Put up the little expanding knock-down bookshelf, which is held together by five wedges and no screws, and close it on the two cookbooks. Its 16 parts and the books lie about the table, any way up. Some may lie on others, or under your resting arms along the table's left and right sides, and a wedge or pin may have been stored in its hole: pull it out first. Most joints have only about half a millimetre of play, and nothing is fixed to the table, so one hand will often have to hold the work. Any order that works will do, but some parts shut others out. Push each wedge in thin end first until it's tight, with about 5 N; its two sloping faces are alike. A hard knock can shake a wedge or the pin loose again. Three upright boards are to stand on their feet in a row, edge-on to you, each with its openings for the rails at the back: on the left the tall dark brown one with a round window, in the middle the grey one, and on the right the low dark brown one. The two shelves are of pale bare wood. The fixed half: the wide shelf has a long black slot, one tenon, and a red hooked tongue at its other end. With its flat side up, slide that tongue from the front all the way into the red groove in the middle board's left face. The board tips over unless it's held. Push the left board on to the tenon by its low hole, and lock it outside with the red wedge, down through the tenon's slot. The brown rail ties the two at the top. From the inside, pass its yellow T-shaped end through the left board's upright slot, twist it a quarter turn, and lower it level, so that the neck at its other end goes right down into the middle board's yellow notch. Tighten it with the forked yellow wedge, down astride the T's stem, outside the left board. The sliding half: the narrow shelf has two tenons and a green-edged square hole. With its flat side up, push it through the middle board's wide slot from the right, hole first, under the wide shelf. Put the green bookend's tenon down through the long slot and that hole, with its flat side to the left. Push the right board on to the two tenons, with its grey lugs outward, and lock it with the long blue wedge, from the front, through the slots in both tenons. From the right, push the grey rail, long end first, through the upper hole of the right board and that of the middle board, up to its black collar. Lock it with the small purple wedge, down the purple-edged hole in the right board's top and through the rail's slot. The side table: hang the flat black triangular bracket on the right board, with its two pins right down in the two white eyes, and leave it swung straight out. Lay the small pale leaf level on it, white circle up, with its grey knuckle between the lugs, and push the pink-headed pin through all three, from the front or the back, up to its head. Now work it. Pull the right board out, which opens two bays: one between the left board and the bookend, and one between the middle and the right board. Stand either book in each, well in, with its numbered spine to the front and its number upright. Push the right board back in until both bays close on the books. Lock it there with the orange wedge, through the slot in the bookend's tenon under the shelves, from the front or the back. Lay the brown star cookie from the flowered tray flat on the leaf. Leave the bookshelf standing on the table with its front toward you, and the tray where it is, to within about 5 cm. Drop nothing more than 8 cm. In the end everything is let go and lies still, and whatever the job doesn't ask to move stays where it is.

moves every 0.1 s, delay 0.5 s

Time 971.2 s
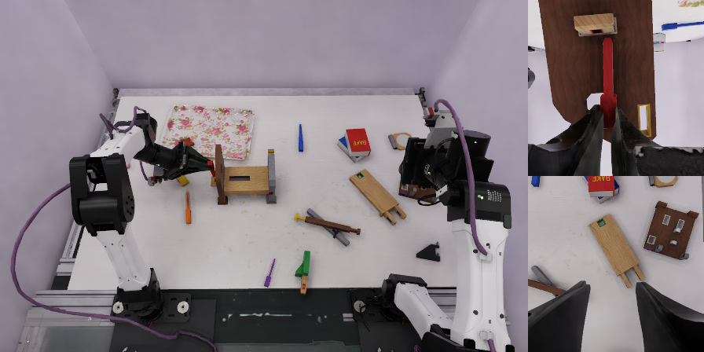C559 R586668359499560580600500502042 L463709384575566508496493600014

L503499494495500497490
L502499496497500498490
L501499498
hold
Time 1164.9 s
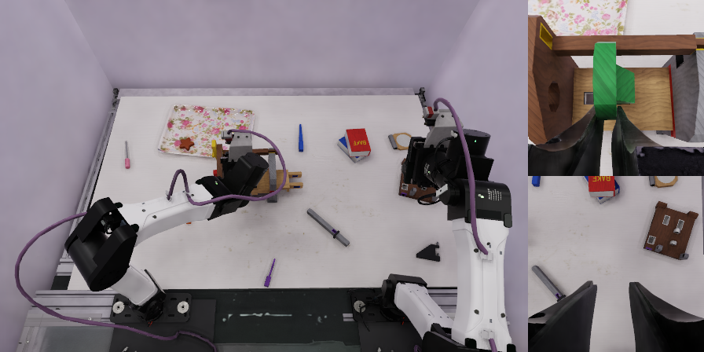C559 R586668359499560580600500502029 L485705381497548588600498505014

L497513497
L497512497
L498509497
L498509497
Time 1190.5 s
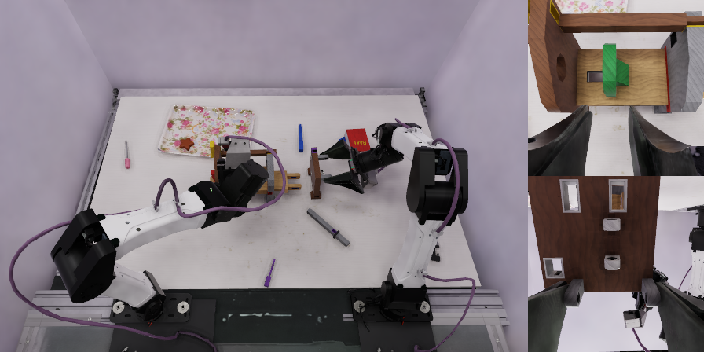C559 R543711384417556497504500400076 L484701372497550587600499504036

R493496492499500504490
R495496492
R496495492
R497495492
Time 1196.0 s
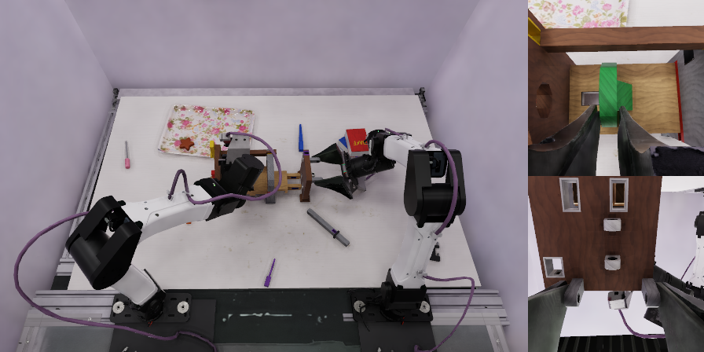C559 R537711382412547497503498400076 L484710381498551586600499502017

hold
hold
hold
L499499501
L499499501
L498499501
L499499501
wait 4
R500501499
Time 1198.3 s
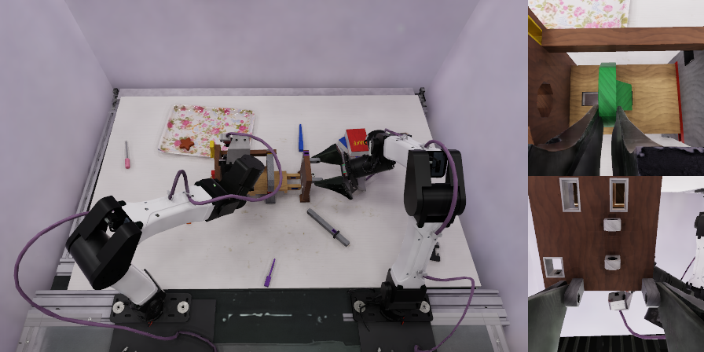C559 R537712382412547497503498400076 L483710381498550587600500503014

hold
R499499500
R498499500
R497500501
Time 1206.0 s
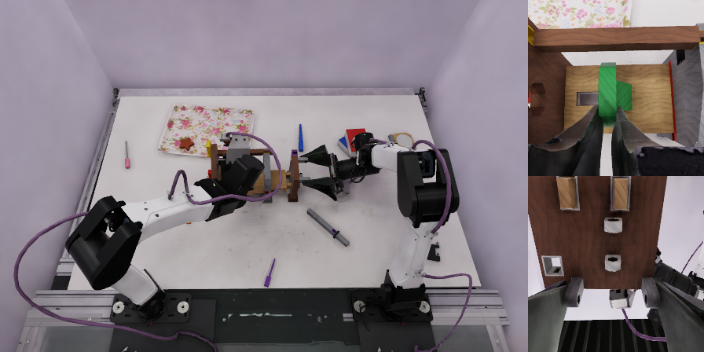C559 R528712382407536497503499400076 L483709381497549587600500504014

R498500495 L504501499
R498500495 L504501499
R498500495 L503501499
R498500495 L503501499
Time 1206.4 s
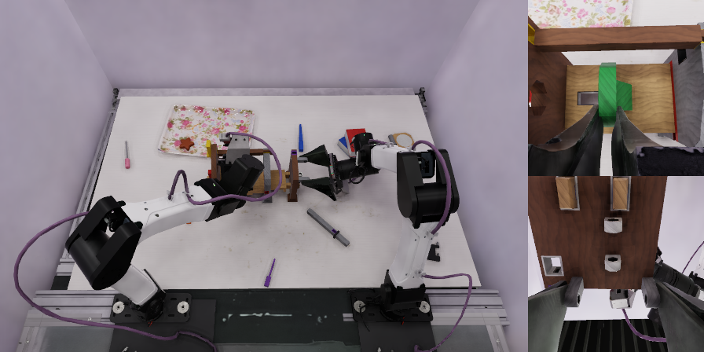C559 R528712382407536497503499400076 L483709381496549587600501504014

R499499495 L503500500
R499499496 L503500500
R500499498 L502500500
hold
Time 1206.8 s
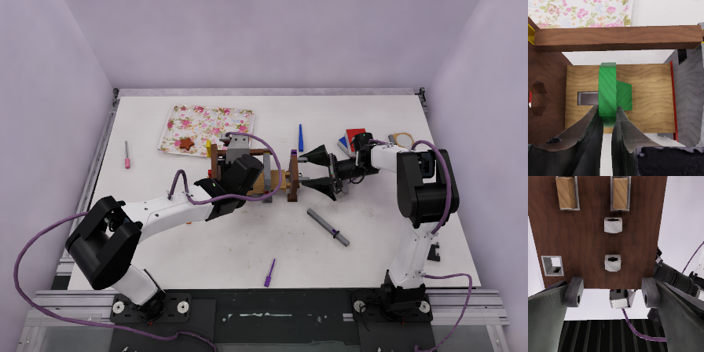C559 R528712382407536497503499400076 L483710382497550587600500504014

hold
hold
hold
hold
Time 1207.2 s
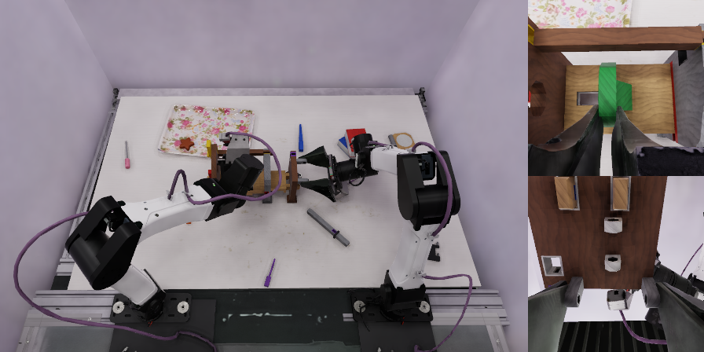C559 R527712381407537498502499400076 L483710381497550587600500503014

R499497500500499501490
R497495500501498503490
R496495501501498503490
R495494501501499503490
R494494500501499503490
R494495499501499503490
R494496499501499503490
R494496499501499503490
R494496500501499502490
R493496501
R494496501
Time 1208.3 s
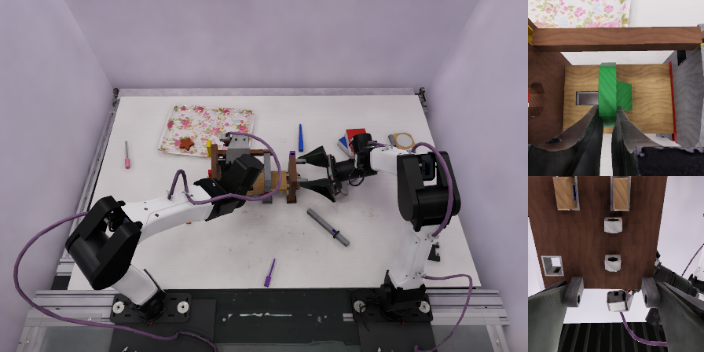C559 R526712381407537497502499400076 L483710381498550586600500503014

R494496502
R494496501502498502490
R493497500502498502490
R495498501502499501490
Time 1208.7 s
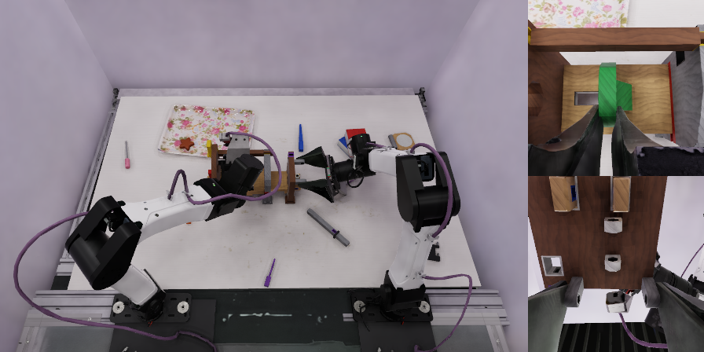C559 R525712381407537497502499400076 L483710381498550586600499502014

R497499502
R497499502
R496499502
R496499502
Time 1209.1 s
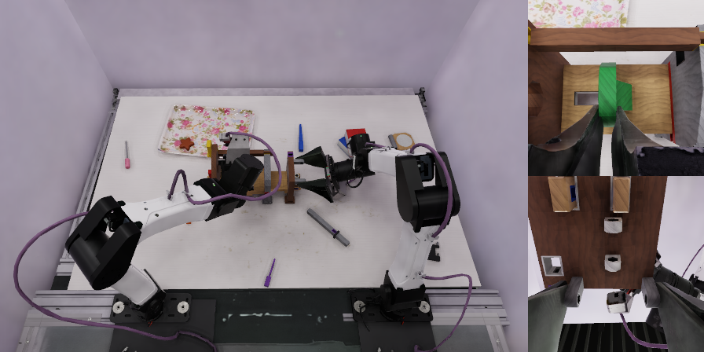C559 R525711381407537497502498400076 L483710381498550586600499503014

R497499502
R496499502
R497499502
R497499502
R497499502
R497499502
R498500502
hold
L502500500
L502500500
hold
R500500500500500500514
R500500499499500500511
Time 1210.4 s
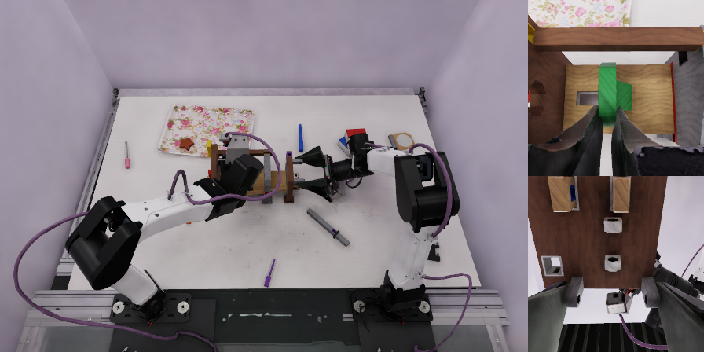C559 R524711381407537497503499400076 L483710381497550587600500503014

R504497498499500500510
R510496496497500499500
R516493497497501499500
R519489497497500499500
R527484500497501499500
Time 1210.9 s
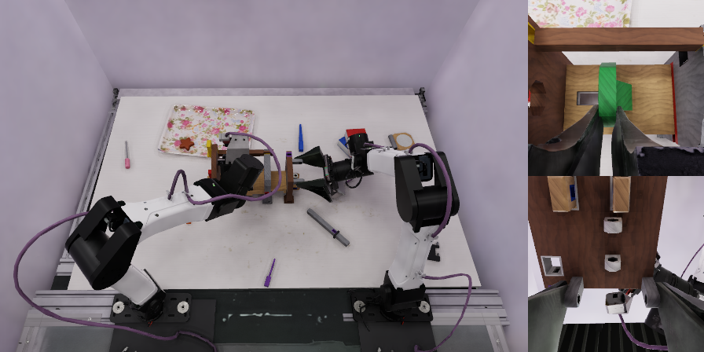C559 R524711381407536497503500400080 L483710381498550587600499503014

R533480502498502499500
R531481497499499493500
R526484490499496488500
R516487489502493485500
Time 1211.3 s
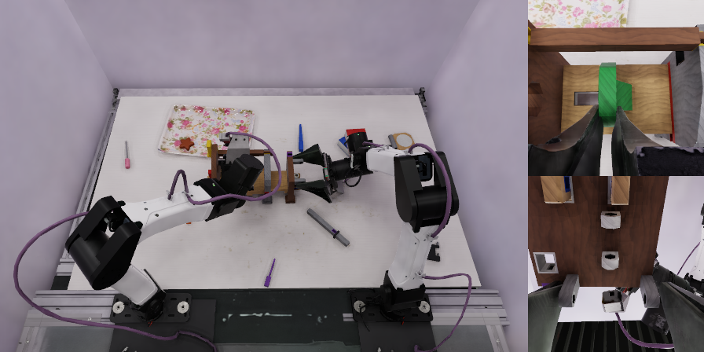C559 R524710380407535496505501400085 L484710381499550587600499502014

R511493491504493482500
R509499492505493481500
R507502493505493480500
R506503493506493480500
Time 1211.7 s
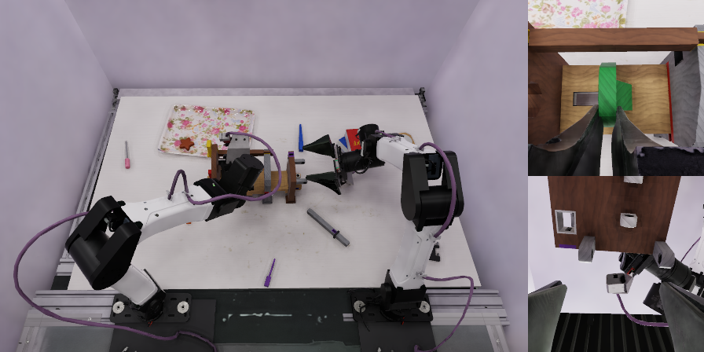C559 R530702384406535498505507400085 L484710381499550587600498502014

R505504493506493480500
R506506492507492480500
R507507493507493480500
R508507494508493480500
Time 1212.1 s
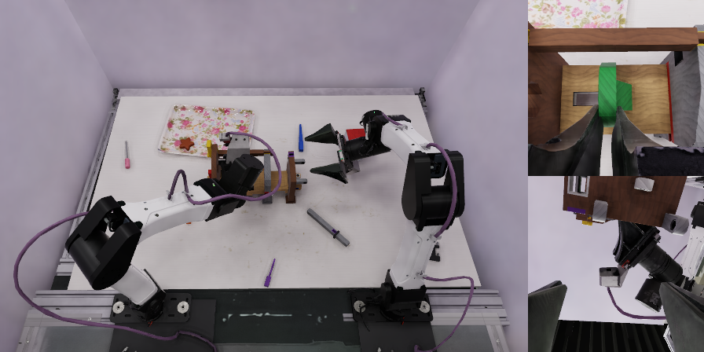C559 R531695385410543497512517402085 L484710381499550587600498502014

R509508494507493480500
R510508494508493480500
R510508495508493480500
R511510496508493479500
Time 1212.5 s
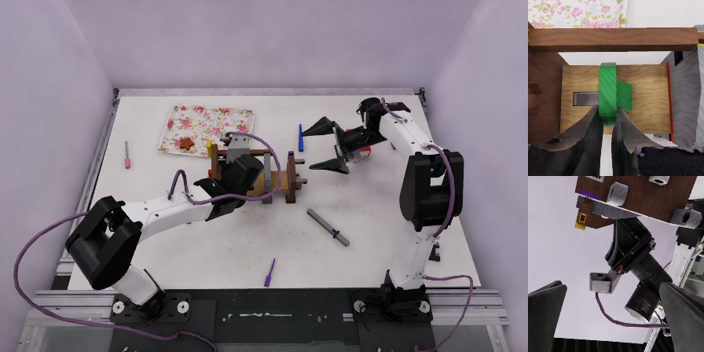C559 R530692386416553497521528406085 L484710381499550587600498502014

R512510497509493479500
R513511498509494479500
R514513499509494480500
R515513500509495480500
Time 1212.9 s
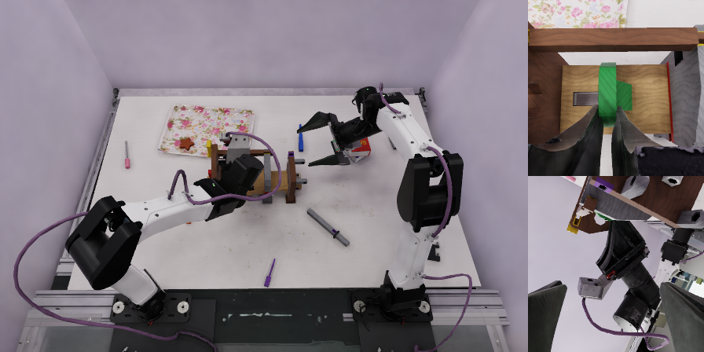C559 R528689386422562499531537413085 L484710381499550587600498502014

R515511501511494480500
R515510503511495480500
R516509504512495479500
R516509505512496480500
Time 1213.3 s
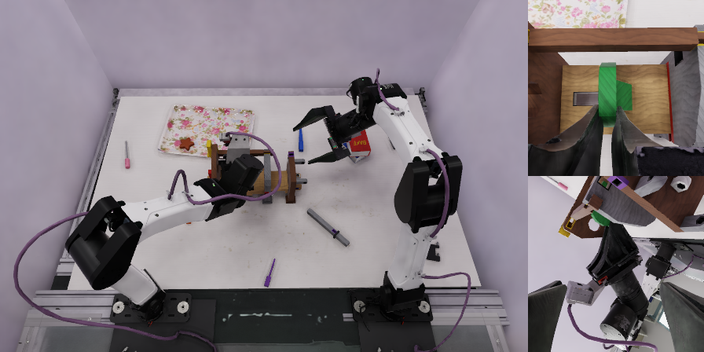C559 R527687387429570502542545421085 L484710381499550587600498502014

R517509506513496480500
R518509508513496480500
R519505512515496480500
R518502515517497481500
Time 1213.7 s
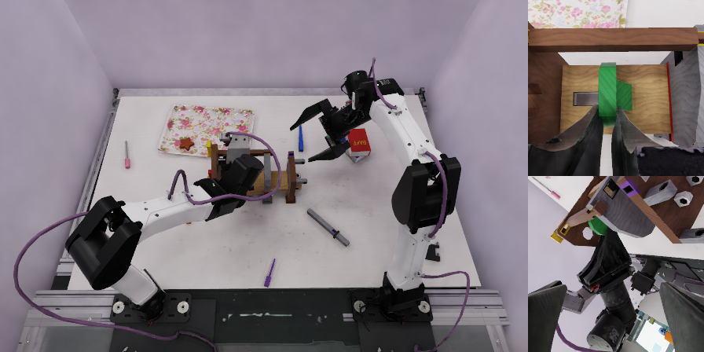C559 R526686388436576508551550430085 L484710381499550587600498502014

R519503517517497481500
R519505518517498481500
R519502521519498481500
R519500523520499481500
